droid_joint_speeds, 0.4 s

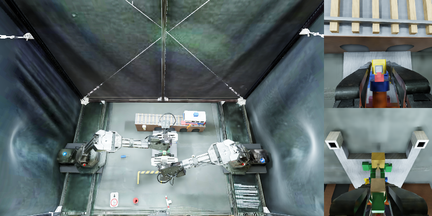R joints 13 29 -5 -33 77 -64, 13 -10 86, 56 -1 -83, 2 100 0, 20. L joints 2 31 -11 40 73 -104, 147 -13 91, 62 1 -79, 3 -100 1, 21. Camera -228 7 1228, 44 0 -90, 0 -100 0

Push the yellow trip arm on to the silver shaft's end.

[0.00, 0.00, 0.00, 0.00, 0.00, 0.00, 0.90, 0.00, -0.01, 0.02, 0.01, -0.01, -0.03, 0.41]
